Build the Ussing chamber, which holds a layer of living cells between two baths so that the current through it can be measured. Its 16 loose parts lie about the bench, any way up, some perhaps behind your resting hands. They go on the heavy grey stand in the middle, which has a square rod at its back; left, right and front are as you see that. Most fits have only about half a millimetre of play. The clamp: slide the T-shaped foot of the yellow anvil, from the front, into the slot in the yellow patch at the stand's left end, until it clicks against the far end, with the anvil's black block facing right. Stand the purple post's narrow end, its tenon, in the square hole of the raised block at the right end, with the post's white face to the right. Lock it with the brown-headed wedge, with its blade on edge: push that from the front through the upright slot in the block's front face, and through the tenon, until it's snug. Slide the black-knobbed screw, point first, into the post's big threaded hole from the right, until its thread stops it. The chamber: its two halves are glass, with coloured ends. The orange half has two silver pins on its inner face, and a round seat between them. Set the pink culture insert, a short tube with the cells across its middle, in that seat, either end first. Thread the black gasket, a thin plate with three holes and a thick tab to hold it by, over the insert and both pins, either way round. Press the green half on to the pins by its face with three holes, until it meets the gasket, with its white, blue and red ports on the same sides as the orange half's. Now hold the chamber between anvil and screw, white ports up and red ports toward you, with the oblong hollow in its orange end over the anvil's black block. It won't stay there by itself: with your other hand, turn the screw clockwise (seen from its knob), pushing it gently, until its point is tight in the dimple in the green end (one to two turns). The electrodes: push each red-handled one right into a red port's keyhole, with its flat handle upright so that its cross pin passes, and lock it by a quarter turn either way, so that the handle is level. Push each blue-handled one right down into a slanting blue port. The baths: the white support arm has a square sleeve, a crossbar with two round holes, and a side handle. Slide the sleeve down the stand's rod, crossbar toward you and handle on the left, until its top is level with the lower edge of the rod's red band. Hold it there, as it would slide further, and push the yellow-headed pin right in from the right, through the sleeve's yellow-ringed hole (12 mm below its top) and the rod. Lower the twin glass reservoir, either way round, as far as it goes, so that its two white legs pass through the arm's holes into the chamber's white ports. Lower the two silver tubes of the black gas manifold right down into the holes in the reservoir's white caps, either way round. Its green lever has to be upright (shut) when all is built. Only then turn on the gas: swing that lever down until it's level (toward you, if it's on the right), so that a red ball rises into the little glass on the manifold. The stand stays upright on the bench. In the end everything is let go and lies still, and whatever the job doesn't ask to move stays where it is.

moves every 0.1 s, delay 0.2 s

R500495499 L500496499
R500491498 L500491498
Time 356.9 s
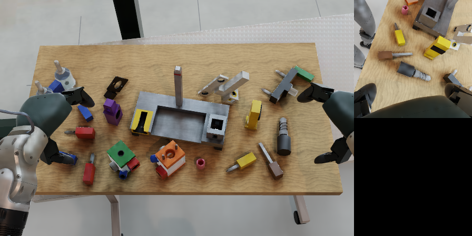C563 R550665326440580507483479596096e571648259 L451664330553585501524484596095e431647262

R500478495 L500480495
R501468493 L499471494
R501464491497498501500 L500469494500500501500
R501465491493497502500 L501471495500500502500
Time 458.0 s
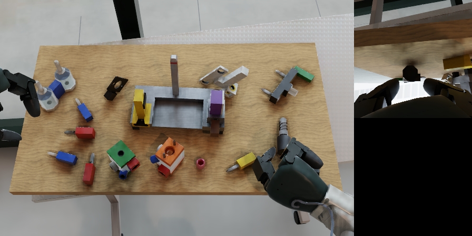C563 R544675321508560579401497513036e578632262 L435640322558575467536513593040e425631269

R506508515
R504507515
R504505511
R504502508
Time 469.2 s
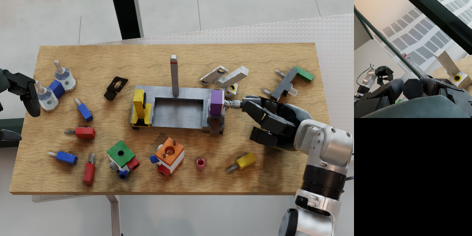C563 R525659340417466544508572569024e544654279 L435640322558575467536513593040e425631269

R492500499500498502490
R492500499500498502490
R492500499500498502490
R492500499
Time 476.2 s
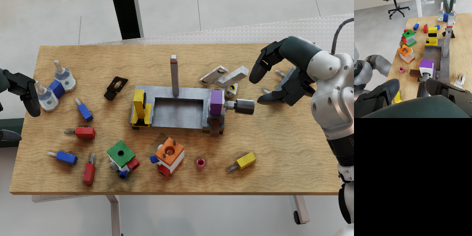C563 R524646331430566473478516596037e563633285 L435640322558575467536513593041e425631269

R480505478523486473500
R476512476523487474500
R472521478521489479500
R471529481519492484500
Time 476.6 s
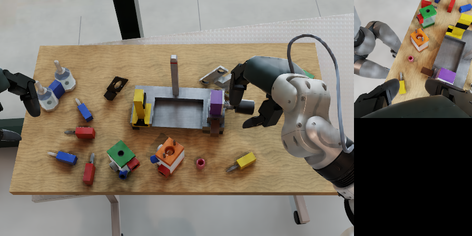C563 R517651321457586473462510592037e562633285 L435640322558575467536513593041e425631269

R477533490515496490500
R483533498513499494500
R490527505511502497500
R494522510511503498500
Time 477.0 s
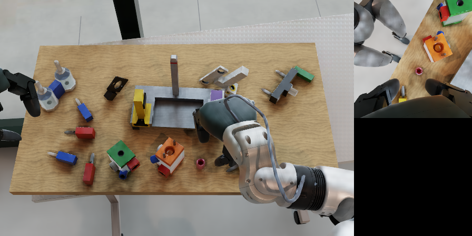C563 R506667312473593477453508588037e557638287 L435640322558575467536513593041e425631269

R499511513510503499500
R501504513509502500500
R503496514509502500500
R502492513509501500500
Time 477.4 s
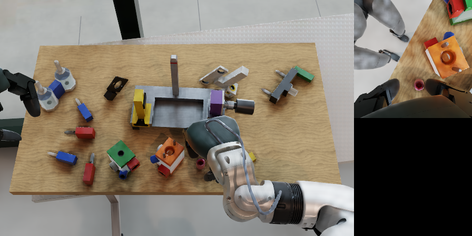C563 R504676311475594479454508588037e553644285 L435640322558575467536513593041e425631269

R503490513509501500500
R503489513509502501500
R503489513508502501500
R503489513508502501500
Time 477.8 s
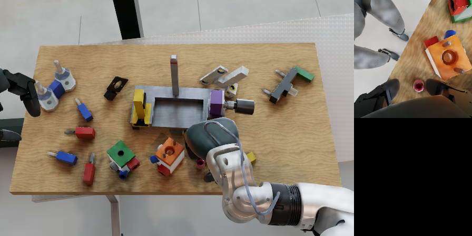C563 R504676311475595479454508588037e553644285 L435640322558575467536513593041e425631269

R502491511506501501500
R502494507505501501500
R501497504
R501498502
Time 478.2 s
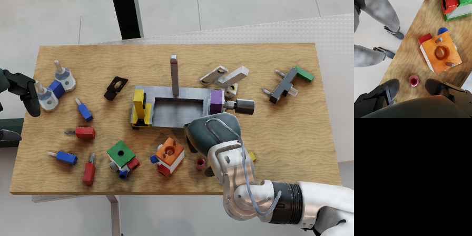C563 R504674314474596485454502589037e553644285 L435640322558575467536513593041e425631269

hold
hold
hold
hold
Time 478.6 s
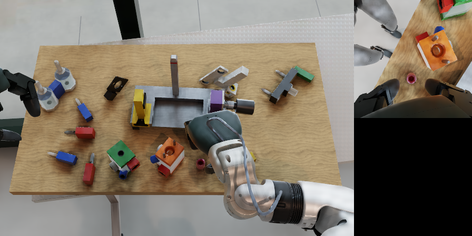C563 R505674315474596487455500589037e553644285 L435640322558575467536513593041e425631269

R500505498499503500500
R499510497499506500500
R498515497499505499500
R498517497
R499512499
R499508499
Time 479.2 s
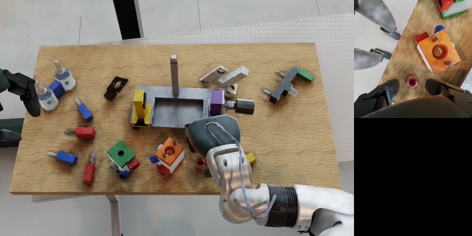C563 R504677314473595487460501591037e552646284 L435640322558575467536513593041e425631269

R498504499500499500489
R498503498500499500489
R498502498500499500492
R498501499
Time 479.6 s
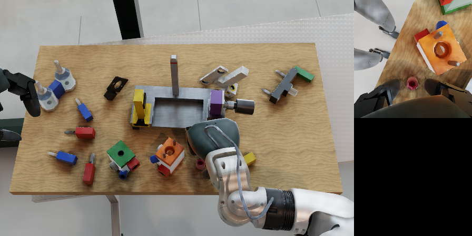C563 R504679314474596487460501592030e551647283 L435640322558575467536513593041e425631269

R498501498
R498501498
R499501499
R500501499500500500474
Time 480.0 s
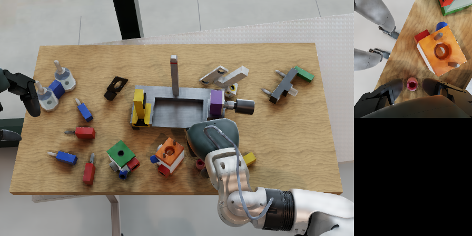C563 R504679314473596488460501591028e551647283 L435640322558575467536513593041e425631269

R500501499500500500474
R500501500500500500485
R500500500500500500491
R500500500500500500491
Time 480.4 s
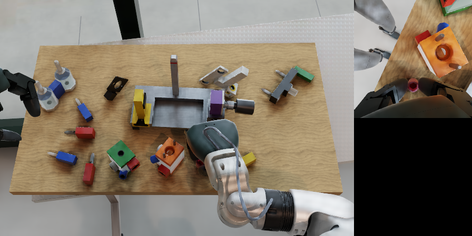C563 R504679314473596488459501591013e551647283 L435640322558575467536513593041e425631269

R500500500500500500491
R500496500
R500491500
R500485500
R501483500
R501488500
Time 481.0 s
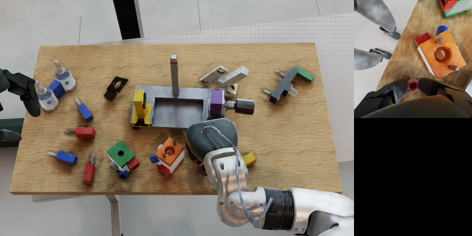C563 R503676314474596487459501591013e551646284 L435640322558575467536513593041e425631269

R501495500e500501499
R502498500e500503497
R502498502
R501497503
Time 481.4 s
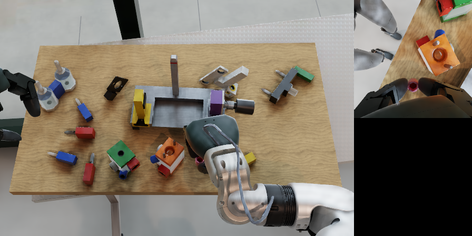C563 R503675313474595486459502591013e551645285 L435640322558575467536513593041e425631269

R501498502
hold
hold
hold
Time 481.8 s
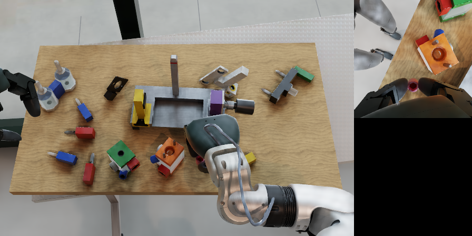C563 R503674313473596487459501591013e551645285 L435640322558575467536513593041e425631269

R500495501
R500491500500499500491
R498478500500495500491
R497469499500493499491
R492457499500487499491
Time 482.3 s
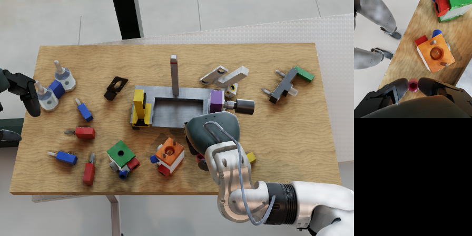C563 R504669314475596488457500590013e552641288 L435640322558575467536513593041e425631269

R488453497498482499491
R483457496497477498491
R481462497497475498491
R480476498497475498491
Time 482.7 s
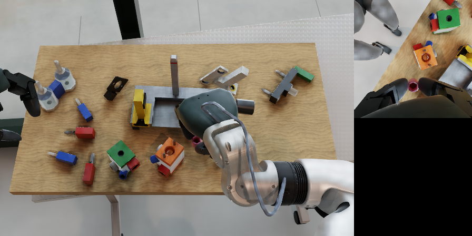C563 R500654315478597487441498581013e552633292 L435640322558575467536513593041e425631269

R480486499497475498491
R481502499498477498491
R483512500498479499491
R487526499498482500491
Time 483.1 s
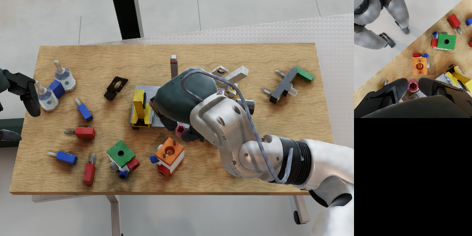C563 R495648316487597481421501561013e550630293 L435640322558575467536513593041e425631269

R491535499498485500491
R494535498498489499491
R495531497498493500491
R497521498498496500491e498513495
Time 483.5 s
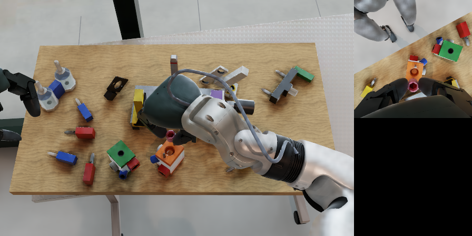C563 R492658316492597479411502546013e549633292 L435640322558575467536513593041e425631269

R498514498
R498505500
hold
R498499500
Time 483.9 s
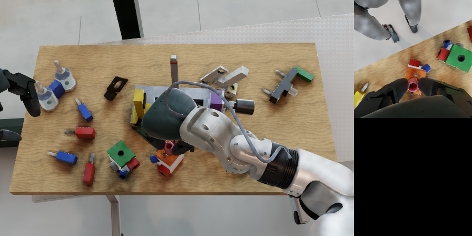C563 R492664315493597477410504543013e549637291 L435640322558575467536513593041e425631269

R498499500
R498499500
hold
hold
hold
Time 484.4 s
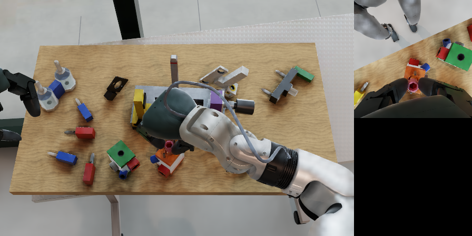C563 R491664316493597478410503543013e549637291 L435640322558575467536513593041e425631269

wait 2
R500501499494500501491
R499503498488499501491
R499502498489499500491
R500501498494499500491
hold
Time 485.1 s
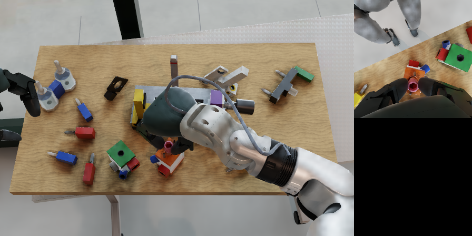C563 R491665315492595469409506542013e548637291 L435640322558575467536513593041e425631269

hold
hold
hold
R501500500500500499491
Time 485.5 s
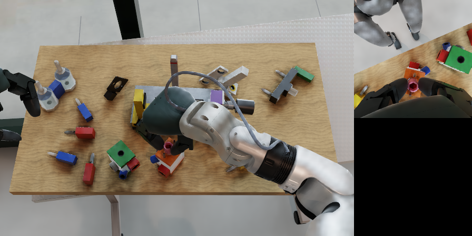C563 R491665315492594468409506542013e548637292 L435640322558575467536513593041e425631269

R501501500501500498491
hold
R501502501
R501503501
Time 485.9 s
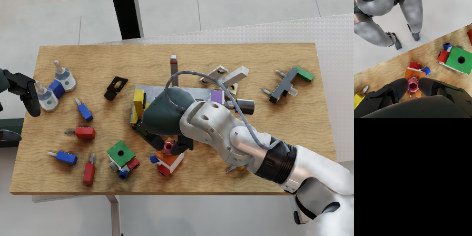C563 R491665315493594468409507541013e548637292 L435640322558575467536513593041e425631269

R501503501
R501504502
R501504502
R501505502
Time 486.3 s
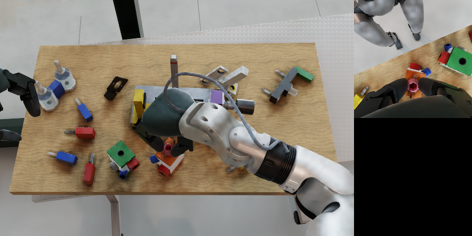C563 R491665315493594468409507541013e548637292 L435640322558575467536513593041e425631269

R501505501
R500504501
R500503501
R501503501
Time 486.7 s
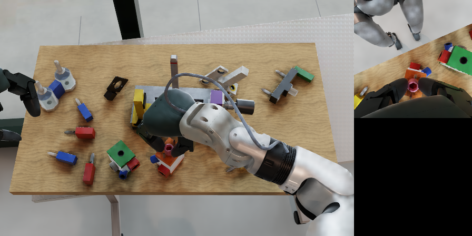C563 R491666315493594467409507541013e548637291 L435640322558575467536513593041e425631269

R500503501
R500503501
R501503501
R500501500
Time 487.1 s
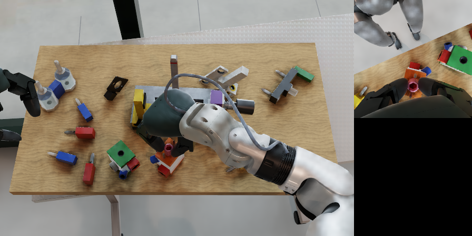C563 R491666315493594468409508542013e548637291 L435640322558575467536513593041e425631269

hold
hold
hold
R500500500500500500524 L501501502500496501479
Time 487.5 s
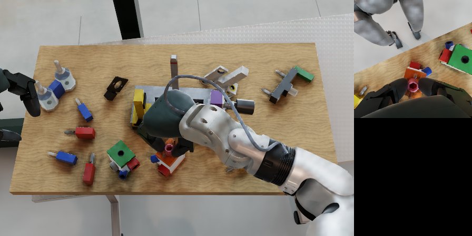C563 R491667315494595468409508541013e548637291 L435640322558575467536513593041e425631269

R500500500500500500524 L502502504501491501479
R500495501500500500517 L507507512502483503486
R501490503500500500512 L511510519502477504494
R502482505499502501509 L517516529503471505500
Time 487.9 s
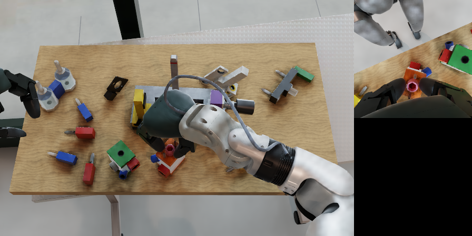C563 R491667315494595468409508541022e548637292 L436642323560575473527513596026e426633269

R504477506498504502507 L520522534502467505500
R516476504495509504506 L522524539503465506500
R526478502493512506506 L521526540503464507500
R541478500491516508505 L521528540502463508500
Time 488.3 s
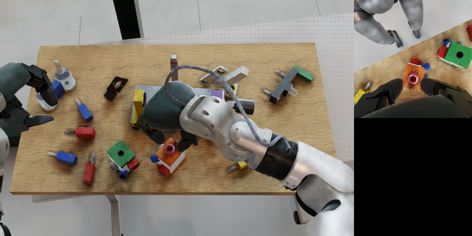C563 R493661317493595469411508545026e550635291 L443648334562578497491511599025e431638274

R550477498490518509505 L519530539502463508500
R557476497490519509505 L514528534501466508500
R558476496491519510505 L511527529501470508500
R559477496491519510505 L507522522501476508500
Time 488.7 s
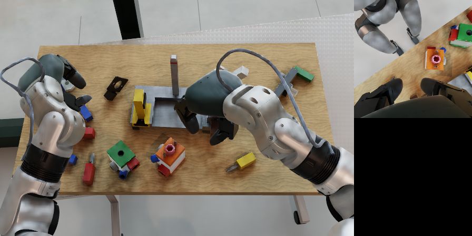C563 R514654317476589462426508566026e563633284 L453659349552581526448507585025e447642286

R560478496491518510505 L505518517501480507500
R558478497492517510505 L501511511501488506500
R557479498493518510505 L501507507501495504500
R549482498494516510505 L500501504502499504500
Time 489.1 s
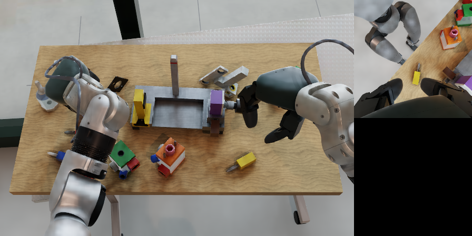C563 R533649316461583460441511580027e573630274 L455666353543583535431505572025e458642290

R543484498494515509505 L504497504502502503500
R534486498495513508505 L505495503502502503500
R528488499495512507505 L505496503501502502500
R518491499497509506505 L505495503501502502500
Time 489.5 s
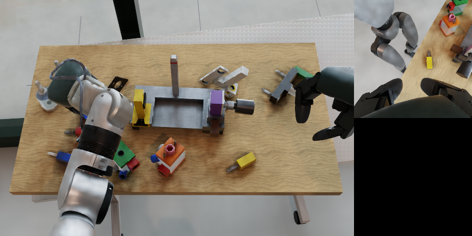C563 R549644316447576463457514589027e578627267 L454667353541584536430504571025e461642291

R511494499497508505505 L505495503501502502500
R506495499498505504505 L504496502501502502500
R503496499499503503500 L502497501
R502496499 L501498501
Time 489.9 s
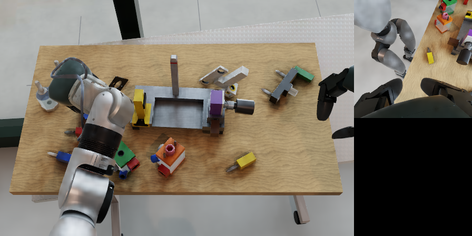C563 R553643316441573465465515592027e579625265 L455667354541584536430503572025e461642291

R501496499 L501498501
R501496499
R501496499
R501497499
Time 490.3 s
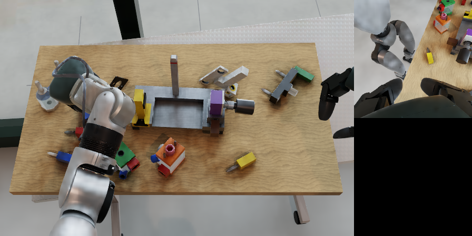C563 R553642316440572466465515592027e579625265 L455666354540584536431502572025e461642291

hold
hold
hold
hold
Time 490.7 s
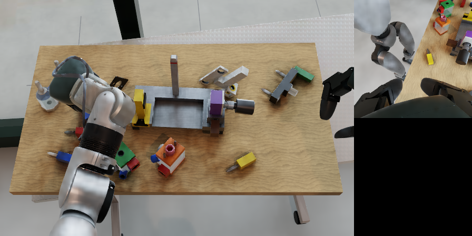C563 R553642315439572466465515593027e579625265 L455666354540584536431502572025e461642291

L503507503
L507513506501501500500
L507517507
L505518506
L503513503
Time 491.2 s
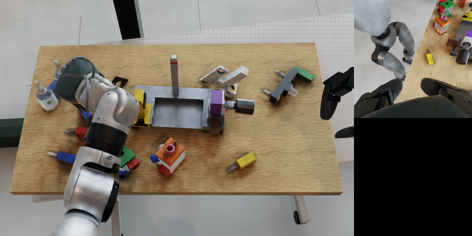C563 R553642315439572466465515593027e579625265 L458669356540584536432500573025e464641292

L502509501
L500505500499500500488
L500503500499500500488
L500502499499500499491
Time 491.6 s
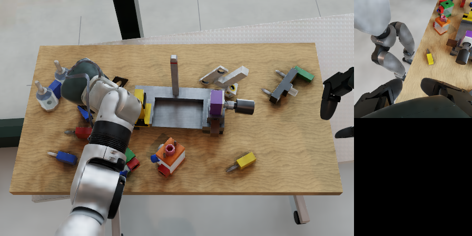C563 R553642315439572466465515593027e579625265 L459672357540584536432501573020e466640292

hold
hold
hold
hold
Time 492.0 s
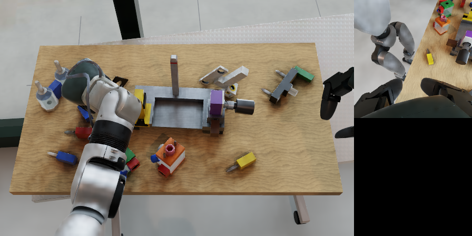C563 R553642315439572466465515593027e579625265 L459672357540584536432501573014e466640292

L499501500500500500488
L499501500500500500488
L499501500500500500494
hold
